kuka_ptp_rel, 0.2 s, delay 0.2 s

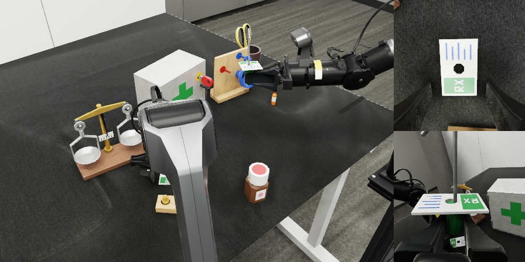R joints 36 74 -32 -22 -36 29, 310 -77 269, 70 71 -8, 68 -69 -26, 20. L joints -22 120 -77 -2 41 18, 380 127 18, 13 -11 -98, -68 -74 -1, 66. Camera -143 470 685, 59 -50 -64, -65 -76 -1

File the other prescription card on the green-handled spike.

R: GRIP(6.6)
L: PTP_REL {A1 -0.08, A2 -0.33, A3 -0.07, A4 0.42, A5 0.25, A6 0.04}
L: GRIP(66.2)
